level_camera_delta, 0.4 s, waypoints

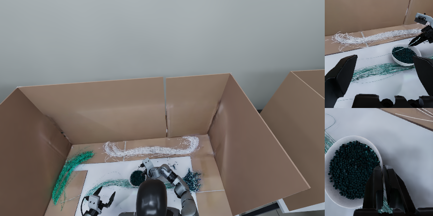R -141 1028 361, -54 78 30, 75 29 59, 3. L -328 910 217, 31 26 91, 95 -4 -31, 82. Camera 1089, -2 73 68, 100 2 0

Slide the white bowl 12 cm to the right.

R556497504500500501497
